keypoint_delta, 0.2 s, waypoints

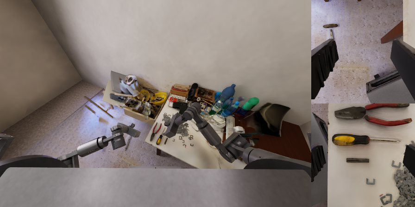R 85 777 379, -34 93 15, 42 0 91, 77. L -178 837 399, 18 91 38, 90 0 -43, 51. Base. Camera 952, 0 77 64, 100 0 0

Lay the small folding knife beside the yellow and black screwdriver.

R500498500502501505498501497 L500500500496500501504500498 B500500500
